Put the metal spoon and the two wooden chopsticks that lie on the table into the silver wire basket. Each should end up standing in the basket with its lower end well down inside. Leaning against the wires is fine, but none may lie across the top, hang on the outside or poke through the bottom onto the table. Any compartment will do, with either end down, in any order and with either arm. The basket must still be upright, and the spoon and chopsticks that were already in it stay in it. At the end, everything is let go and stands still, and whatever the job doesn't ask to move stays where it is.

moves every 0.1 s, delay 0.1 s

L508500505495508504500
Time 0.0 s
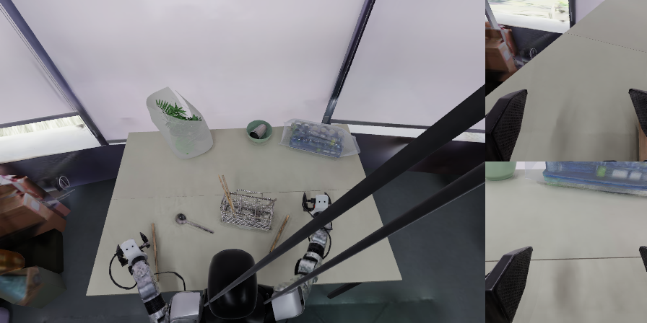C556 R579763386504525597600496497082e556739302 L393758335444533576582506557082e439751263

L517500510490516507500
L526501512485523511500
L531502511484526512500
L533502509483527513500
L533502507483527513500
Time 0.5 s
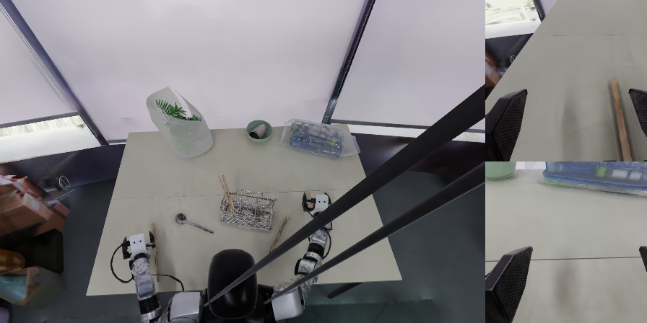C556 R579763386504525597600496497082e556739302 L401758339463540584593524529082e432746261

L533501506483527514500
L532501505483526514500
L531502504482526514500
L530503503482525514500
L529501503484526514480
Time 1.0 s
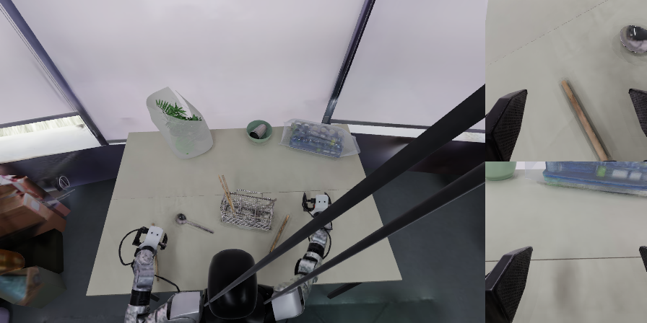C556 R579763386504525597600496497082e556739302 L416757343491558581588543479082e422734264

L529503502484525513480
L528502502484525513467
L528501504484526514476
L526503503483525514488
L526506501483525514500
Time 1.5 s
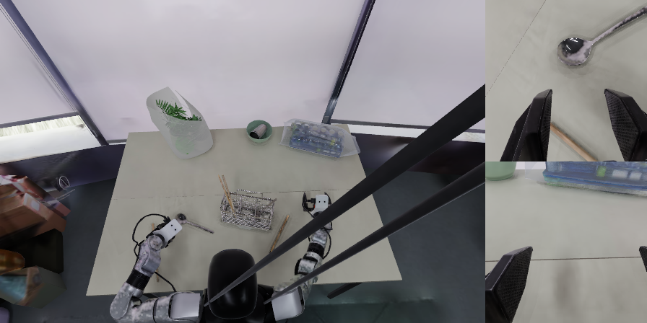C556 R579763386504525597600496497082e556739302 L432756345511577563559546434041e416722275

L524508500482524515500
L523509500482525516500
L522512499481524516500
L522511499482525516500
L522509500482525516500
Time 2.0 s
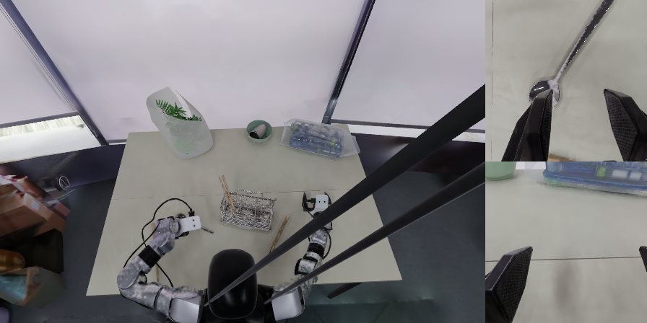C556 R579763386504525597600496497082e556739302 L447757347517592535516532407041e420716293

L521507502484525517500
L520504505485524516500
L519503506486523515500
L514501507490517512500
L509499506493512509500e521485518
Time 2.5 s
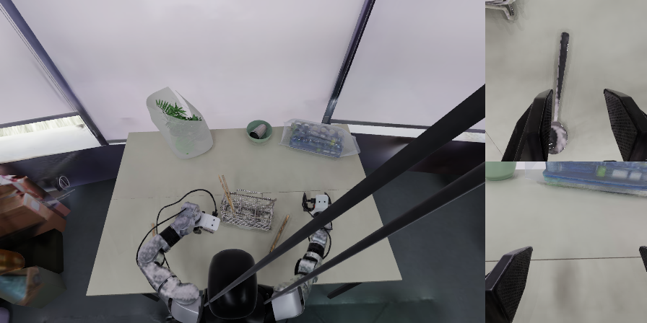C556 R579763386504524597600496497082e556739302 L460761347506600504471505404041e430716309

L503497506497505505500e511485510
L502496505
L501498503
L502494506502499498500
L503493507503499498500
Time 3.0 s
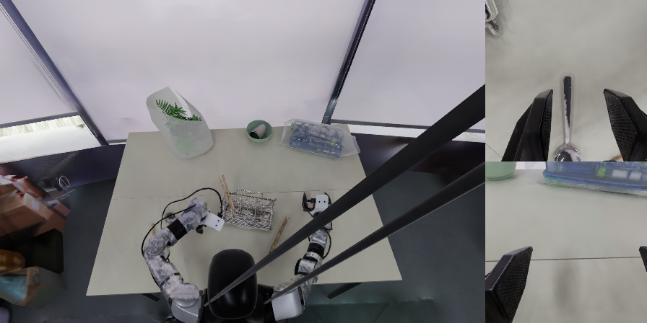C556 R579763386504524597600496497082e556739302 L461762347498600496462496407041e435713313

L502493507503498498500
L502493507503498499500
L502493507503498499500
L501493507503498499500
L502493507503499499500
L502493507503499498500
